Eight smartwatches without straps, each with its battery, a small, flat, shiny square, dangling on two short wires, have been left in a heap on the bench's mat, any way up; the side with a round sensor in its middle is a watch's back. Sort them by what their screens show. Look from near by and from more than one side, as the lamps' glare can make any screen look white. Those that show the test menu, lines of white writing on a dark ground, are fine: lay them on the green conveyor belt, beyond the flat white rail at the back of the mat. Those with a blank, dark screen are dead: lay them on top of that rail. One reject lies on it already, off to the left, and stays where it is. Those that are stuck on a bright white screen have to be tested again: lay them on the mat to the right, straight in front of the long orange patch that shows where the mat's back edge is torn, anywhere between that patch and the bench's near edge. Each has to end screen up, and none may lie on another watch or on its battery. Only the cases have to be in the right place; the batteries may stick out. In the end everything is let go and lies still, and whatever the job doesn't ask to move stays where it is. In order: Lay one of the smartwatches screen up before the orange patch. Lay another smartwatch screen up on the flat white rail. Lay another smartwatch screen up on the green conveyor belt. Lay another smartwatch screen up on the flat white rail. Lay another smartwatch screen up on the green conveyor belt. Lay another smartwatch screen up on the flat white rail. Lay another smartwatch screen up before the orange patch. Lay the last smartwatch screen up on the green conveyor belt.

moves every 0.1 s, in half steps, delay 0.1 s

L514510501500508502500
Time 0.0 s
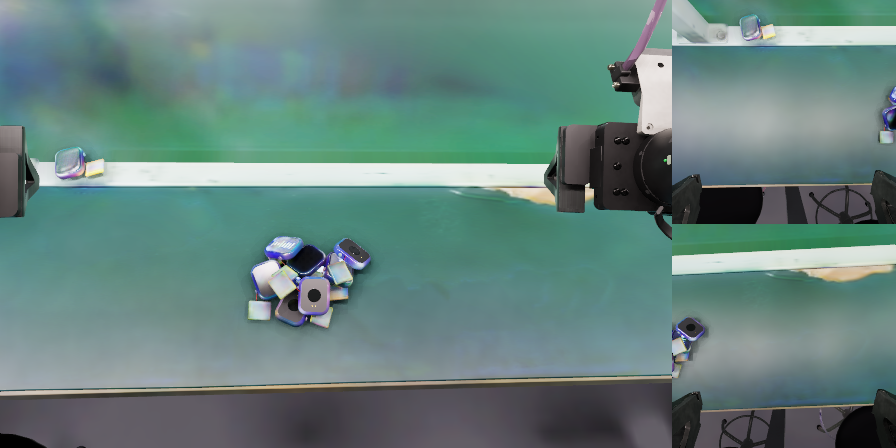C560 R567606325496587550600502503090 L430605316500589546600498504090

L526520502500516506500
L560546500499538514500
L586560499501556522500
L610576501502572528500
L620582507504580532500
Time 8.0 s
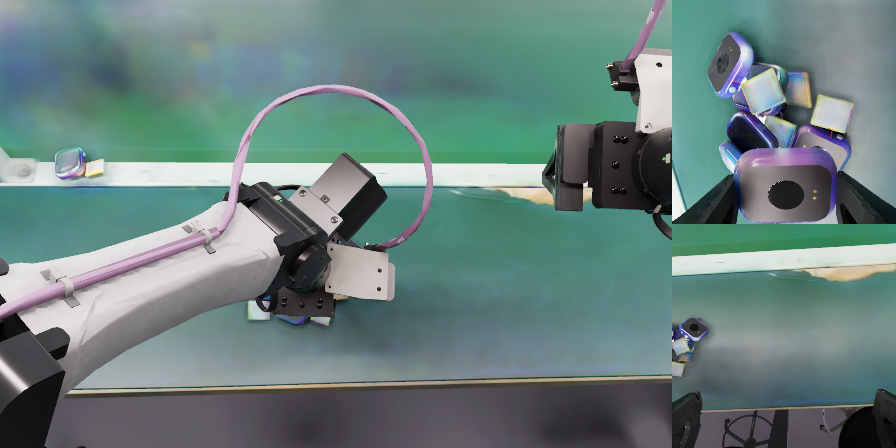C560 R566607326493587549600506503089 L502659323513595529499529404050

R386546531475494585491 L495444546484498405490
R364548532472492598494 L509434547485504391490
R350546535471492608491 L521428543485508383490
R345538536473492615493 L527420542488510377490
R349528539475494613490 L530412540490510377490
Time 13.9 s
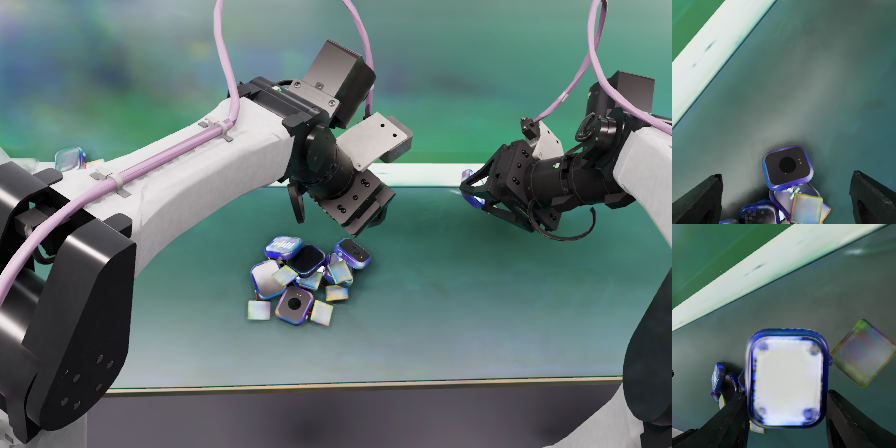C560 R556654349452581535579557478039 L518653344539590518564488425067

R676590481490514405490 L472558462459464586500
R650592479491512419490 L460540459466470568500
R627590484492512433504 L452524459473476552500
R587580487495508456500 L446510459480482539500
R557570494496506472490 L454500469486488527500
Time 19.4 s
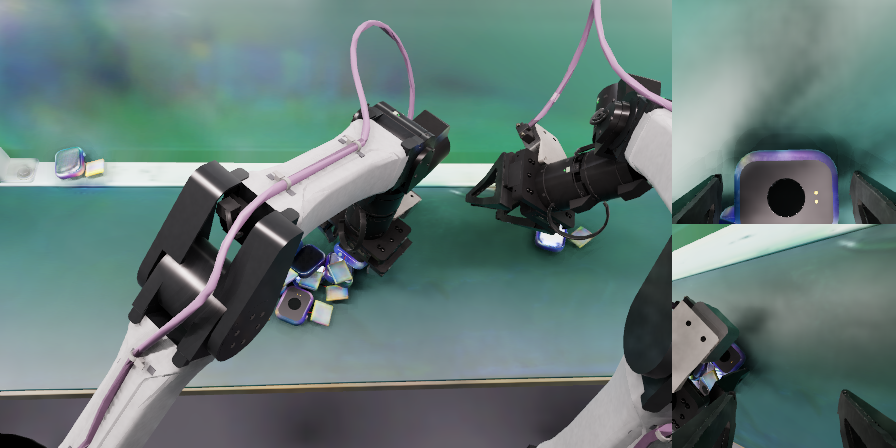C560 R556656348445580524582557497053 L516677339492600499577506436067

R495476524516494499500 L496500496
R499486514510498499500 L496500496
R500490508506498498500 L496500496
R502492504 L498500496
R502492502
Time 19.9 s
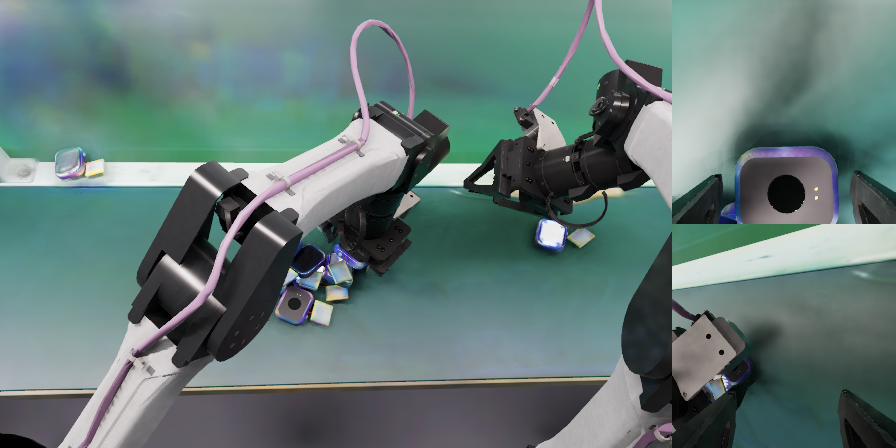C560 R555653351444578528582557504053 L516677338491600498577506436067

R502494500
R500496498
hold
hold
hold
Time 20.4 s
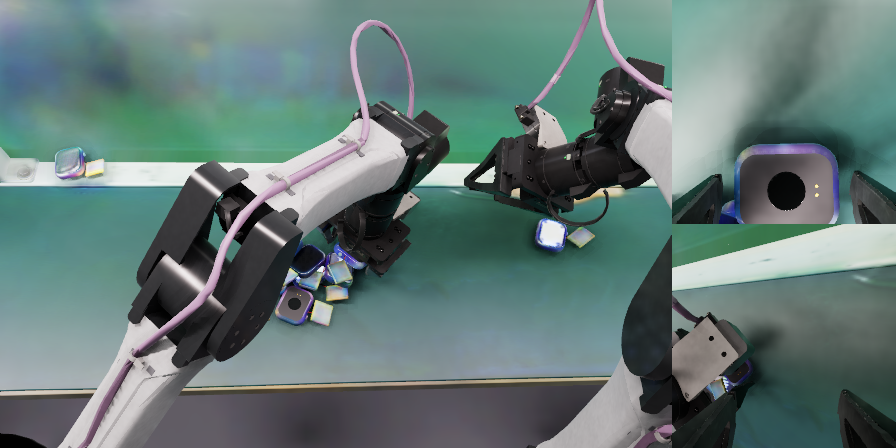C560 R555652352444578529582557505053 L516677338491600498577506436067

hold
hold
hold
L502500502500500500475
L500502502500500500475
L500500502500500500487
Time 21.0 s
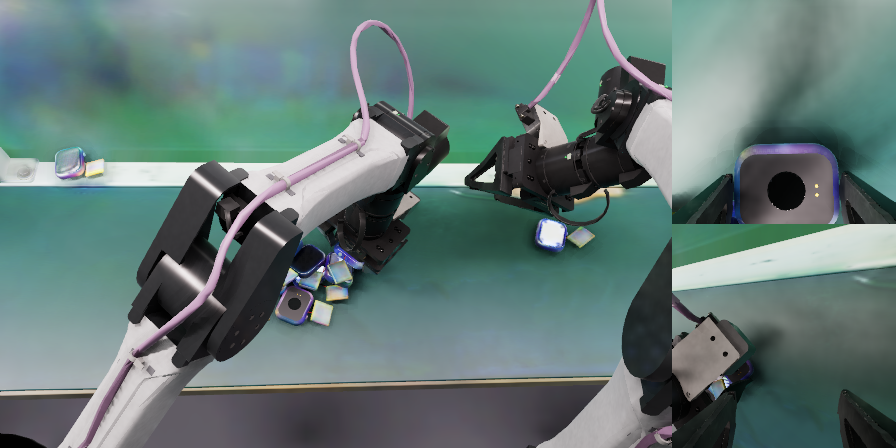C560 R555652352444578529582557505053 L516677338491600498577506436053

L502500502500500500493
L502502502500500500493
L502502502500500500493
L500494500
L500486498
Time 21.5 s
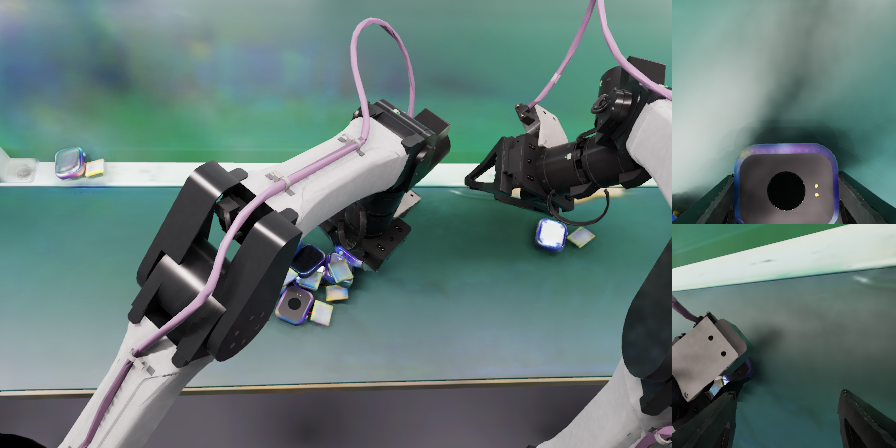C560 R555652352444578529582557505053 L516676338491600498577506436050

L500458498
L500432498
L498426496
L495432492
L489462485494500504490
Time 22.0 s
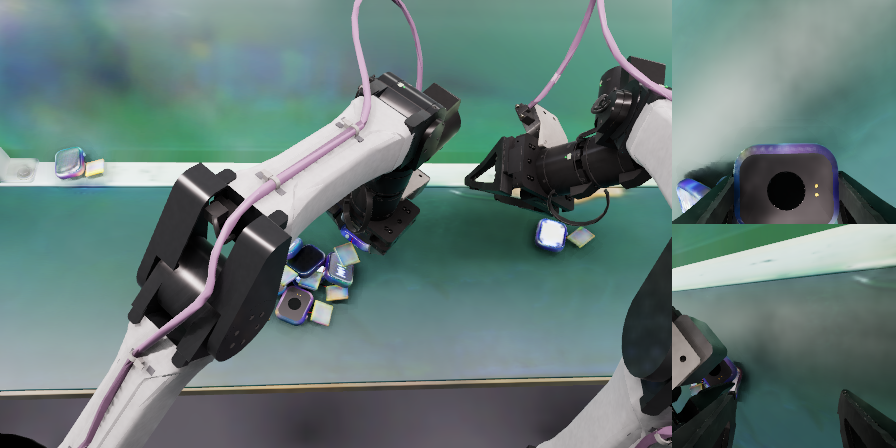C560 R555652352444578529582557505053 L518666340493600500577506437050

L487484485494500504490
L489500487494500504490
L493502492
L495502492
L496502494
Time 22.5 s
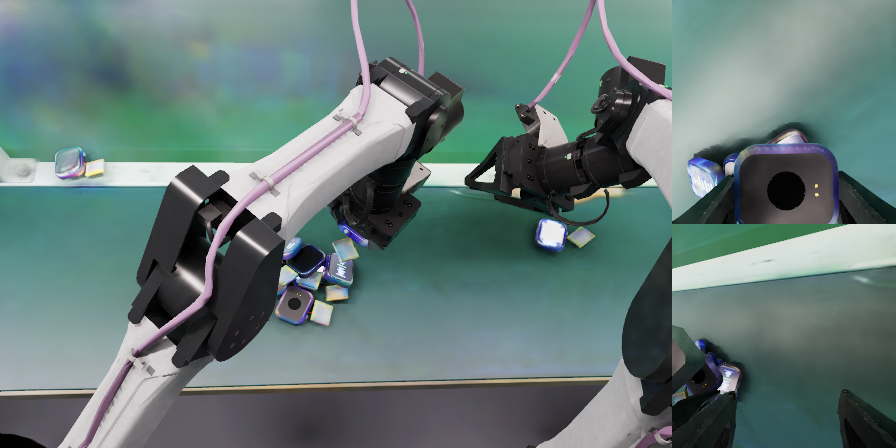C560 R555652352444578529582557505053 L517662339492600499577506437049

L496502496
L498500496
hold
hold
hold
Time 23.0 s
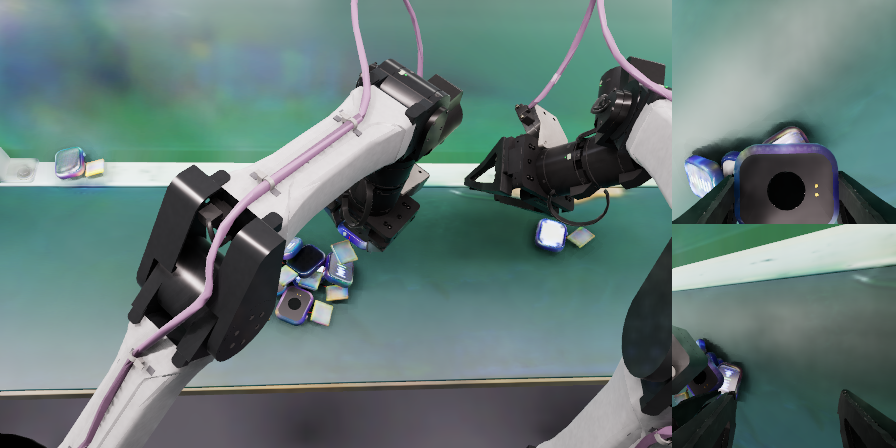C560 R555652352444578529582557505053 L516663338491600497577505436049

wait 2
R494498500506498502500 L496492502499496492490
R488494499510496503500 L494486504497492484490
R470484500522490507500 L487472509493478459490
R455472507535482512500 L489458521490468439490
R439462510549476519500 L488444529487456419490
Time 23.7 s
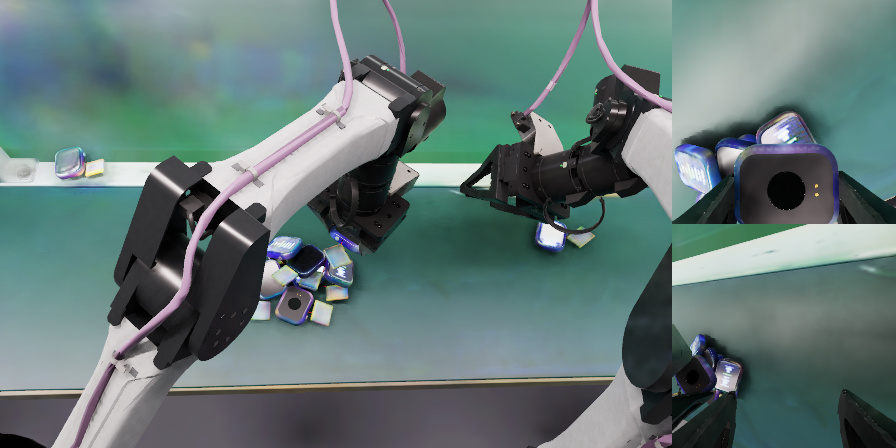C560 R553653349443577529581558507053 L513661336499600491581496441049

R433456514557472524500 L498436536486450405490
R429452516561470524500 L506436532484448397490
R429446520565468524500 L516434533483448393490
R427444519567468524500 L520428535485450391490
R429442518568468526500 L520420537487450389490
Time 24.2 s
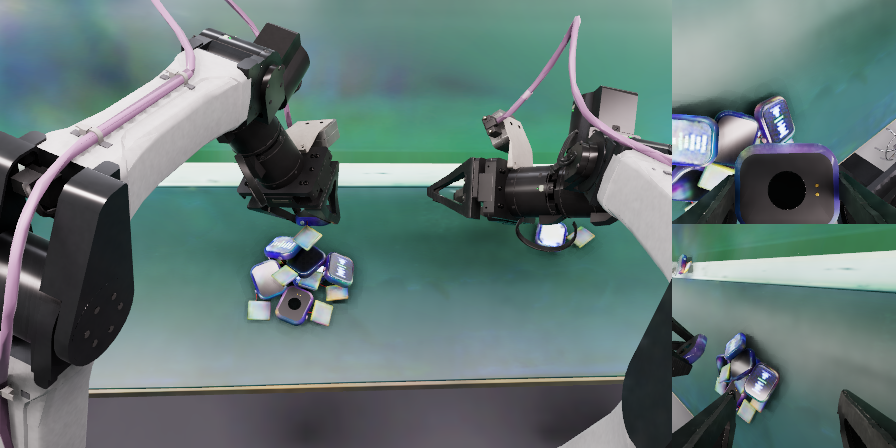C560 R540648347429560537571562534053 L503652338552585488582447477049

R429440518568468526500 L516414539489452391490
R429438518570468526500 L511408543491454395490
R429434516570468526505 L511406547496462404490
R429432512568468526505 L507406545500466412490
R429430512570468526500 L505408544505472422490
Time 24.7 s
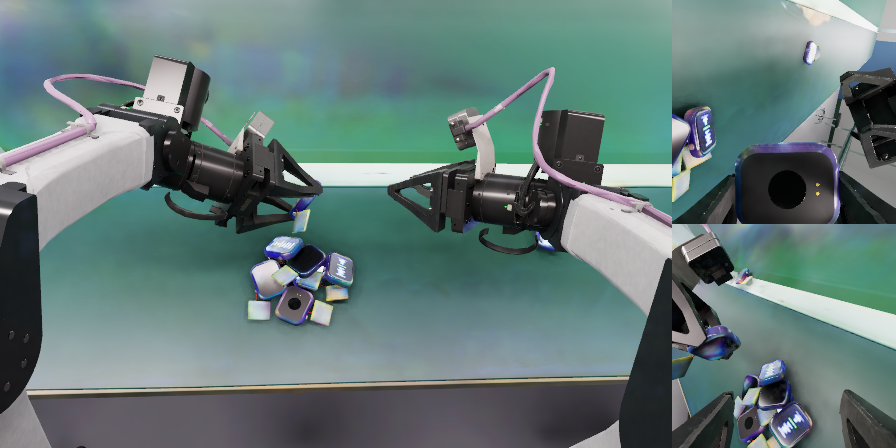C560 R525643347415536538553555565056 L500645340590544507542411514049

R431428510570468526500 L499408540506476430490
R431434508568468526500 L496408538510478436490
R434440506564470526500 L490410531510478440490
R434448506559474524500 L490418525513484451490
R434448506553478519500 L491432519513488459490
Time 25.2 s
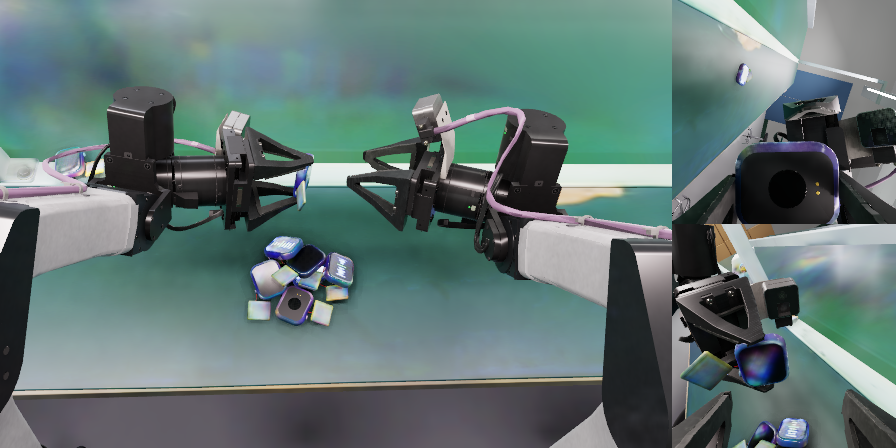C560 R511635347405511530532535588058 L499638344596514523508403525049

R435454508541486515500 L493452516512494471490
R439460512531492510500 L497468512513496483490
R449466521524498507500 L497480510513498491490
R458474529518502505500 L498492508510498495490
R472486530512506505500 L498500508510498497490
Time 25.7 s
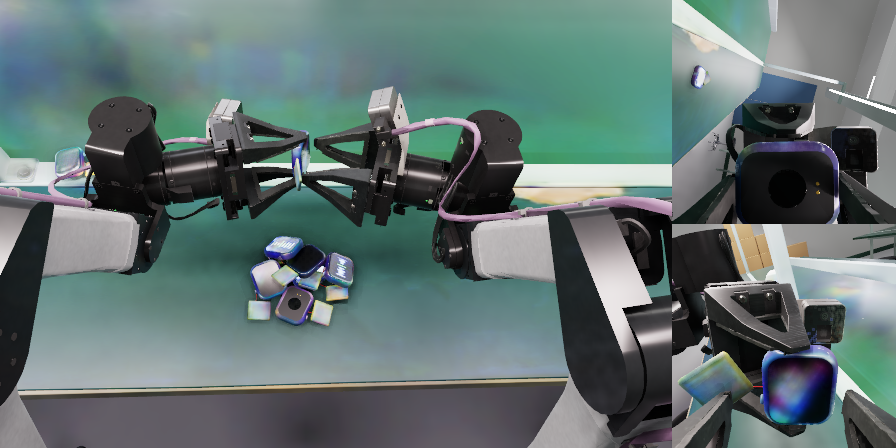C560 R497629345402500519518522596058 L499630345596500527494403523049

R480492529510508503500 L498502508508498497490
R490494525508508502500 L498504508508498499490
R497492524508506502500 L498502506506500498490
R499494522508506502500 L498498502506500500490
R499494522508506502500
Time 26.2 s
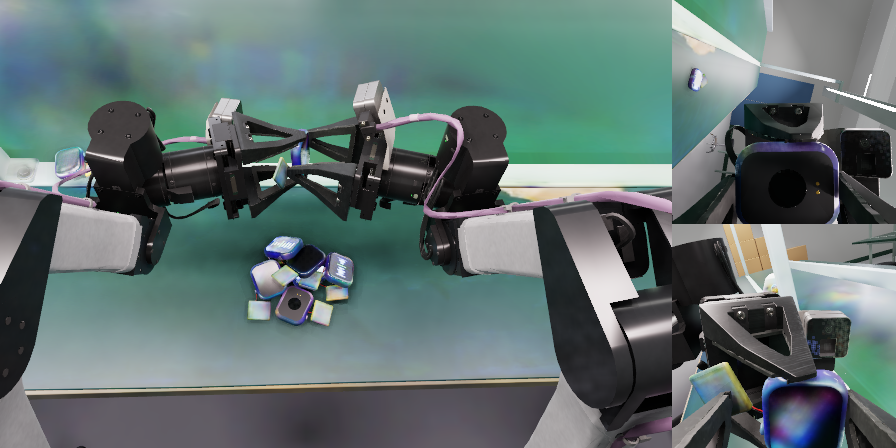C560 R494629347402499519519520596058 L498631346596498527492403521049

R499494520508506502474
R499494520508504502474
R499494514506502502487
R498494504504500500493
R500494504504500500493
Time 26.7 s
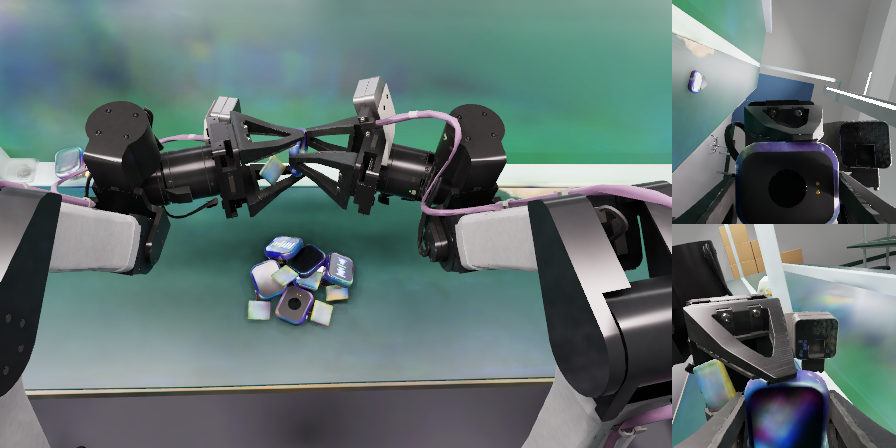C560 R494629349402498521521519596039 L498631346596498528493402519049

R500494502504500500493
R500494502
R500494502
R500494502
R500494502
R500494502
R500496502
R500496502
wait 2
L500502500498500500519
L500502500498500500519
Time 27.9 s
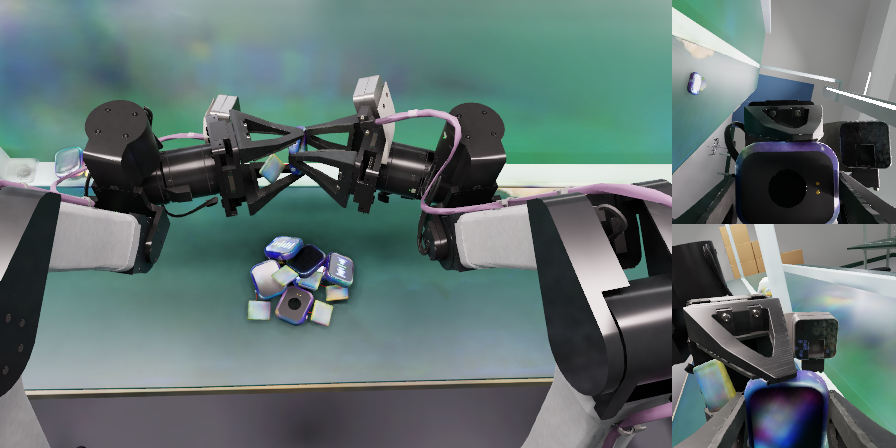C560 R494628349402498521520518596039 L498631346596498528493402519052

L500500500500500500513
R502508496
R508508495 L492496498
R516508493 L484498495
R533514492492504496490 L469498488
R547518491489506491490 L453500483504502502500
R550532501477516481504 L443500480514506507500
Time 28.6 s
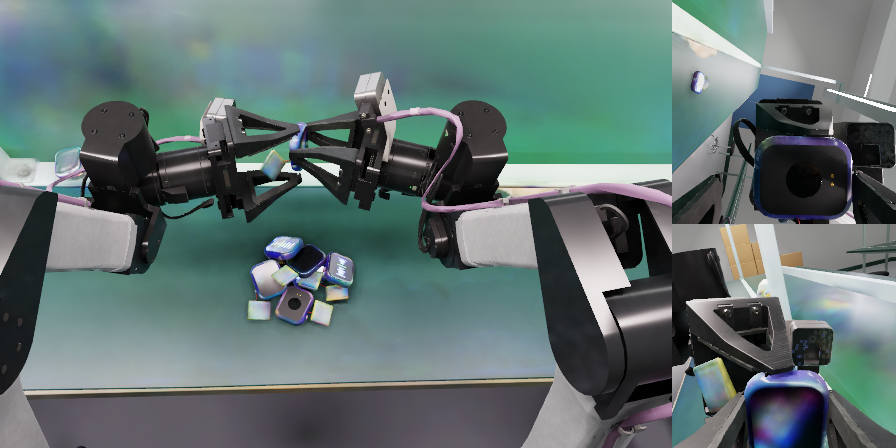C560 R495628350403498522522517596039 L496632346596499528493402521067

R543542511468524470500 L445494477523512513500
R531568524451536457490 L453496475531520520500
R529590542439546446490 L461500476533524522500
R529608552428556435504 L469502480535524522500
R531622548420560429500 L473510476529524520500
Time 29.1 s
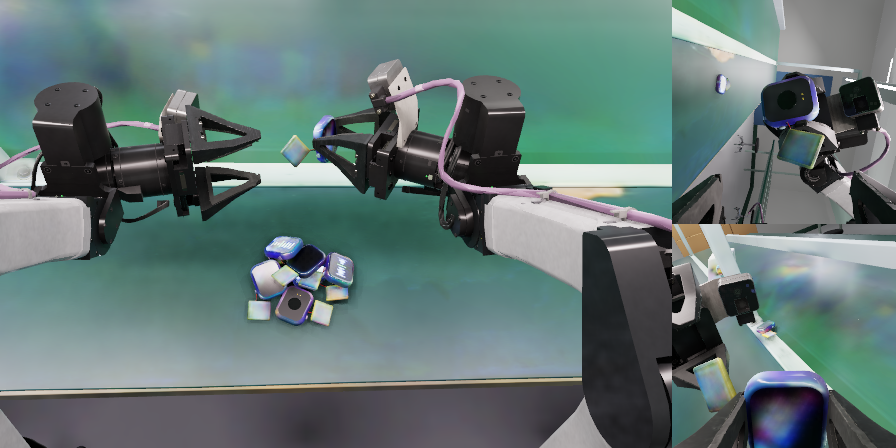C560 R502632358411521541545525586039 L485632345597506524504400507067

R537628542417564425490 L474518470525522520500
R546640539413568422490 L474518466523522517500
R554652533409570422504 L468526462523524519500
R559650524409572422500 L464534460523524521500
R563636512413570424490 L453538455530528530500
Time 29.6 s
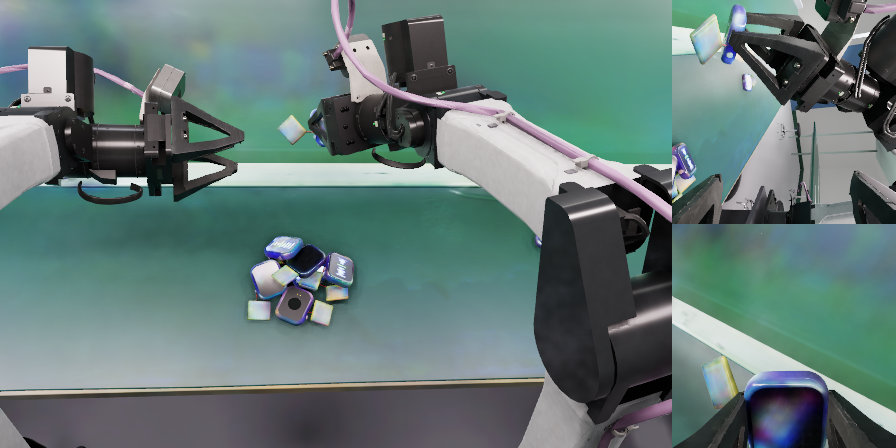C560 R504648374448570550583525550039 L479632346597516515518403485067

R564622502416568427490 L443536452540532539500
R563610484428558437504 L429534449553540547500
R562604468435550446500 L421536447561546554500
R557600447448536461490 L415540449564550560500
R547590447460524471490 L413542452568552564500
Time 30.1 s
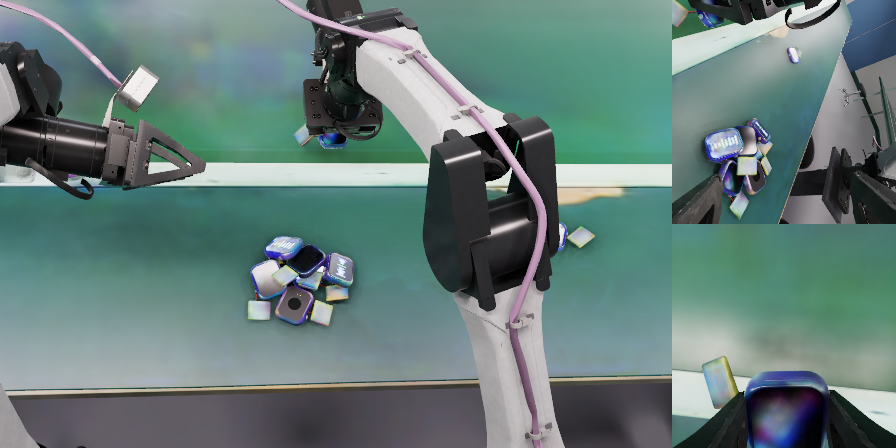C560 R508667385491594532599505514039 L465636342592539508538423449067

R537576446469516480504 L410540458570554566500
R525564459479510487500 L406530464576554567500
R516552467483506491490 L410522468574550563500
R514548469484504493490 L414524473570548561500
R512542469484504495504 L433524482555538548500
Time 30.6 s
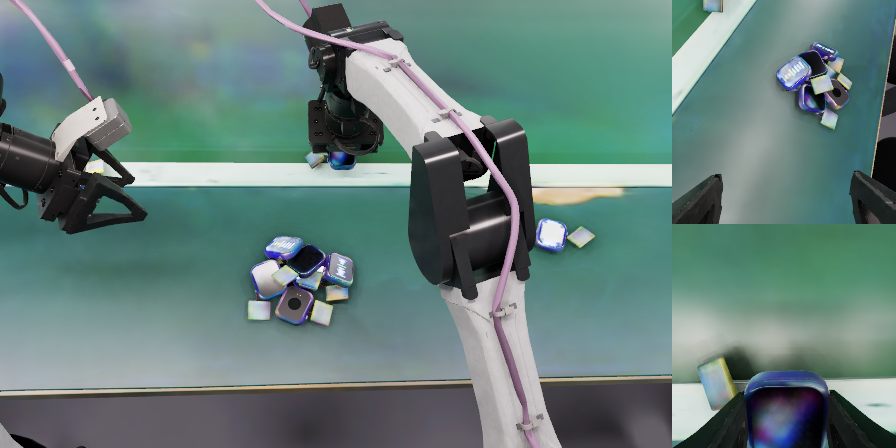C560 R512675382500597523600498506039 L448642336571569509539472412067

R512538469484504495500 L450520491542530537500
R512536469484504495490 L472512498525518522500
R512534469484504495490 L484506499513510511500
R512534469484504493504 L494502498506504504500
R512534469484502493500 L496500496
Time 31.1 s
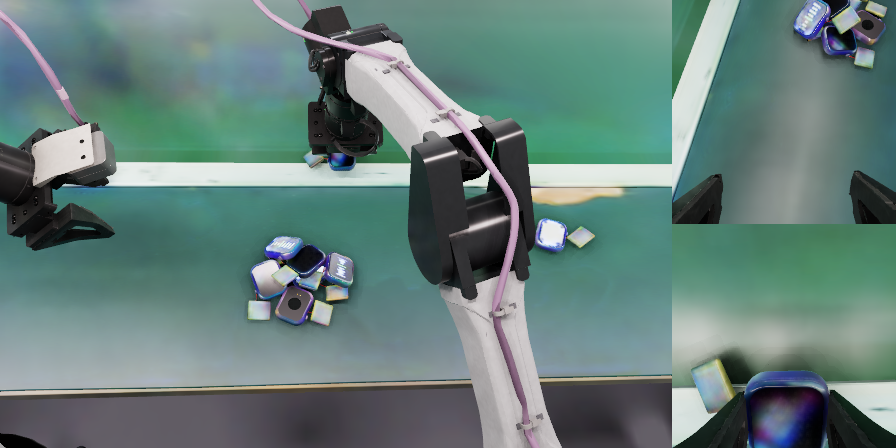C560 R512676382500597523600498506039 L440645336559579516527499404067

R512530471486502495500 L500498494
R509522477490502495490 L500498494
R507510484494502498490 L500498494
R502500494498500498504 L500496496
R502500494
